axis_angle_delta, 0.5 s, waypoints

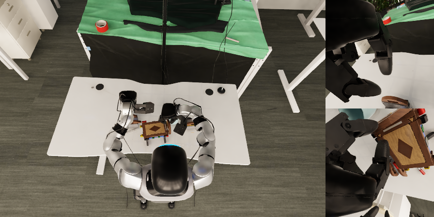R 325 -20 178, 4 -2 -100, -6 100 -2, 19, tips 4 70 130, 2 97 125, -44 44 62. L 379 169 253, 3 12 -99, -99 14 -2, 21, tips 17 -67 129, 16 -92 131, -33 -36 59. Camera -133 37 1129, 50 -3 -87, -1 -100 2

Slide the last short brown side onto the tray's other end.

right position: 0.1 0.0 0.0; rotation: 0.69 0.45 0.57 0.3; gripper: 2.5; thumb: 0.0 0.1 0.0; index: 0.0 -0.1 0.0
left position: 2.2 2.7 -6.1; rotation: 0.56 -0.13 0.82 9.9; gripper: 2.8; thumb: 0.0 -0.1 0.0; index: 0.0 0.1 0.0
